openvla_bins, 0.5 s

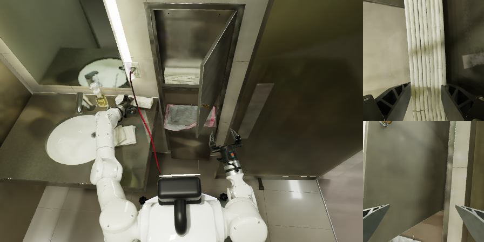R 195 52 1035, -21 -91 37, 98 -22 3, 84. L -317 -123 1374, 28 -39 88, -15 88 44, 35. Camera 1101, -2 -56 -83

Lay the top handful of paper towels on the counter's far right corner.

128 128 128 128 128 128 253 126 129 114 128 128 128 164
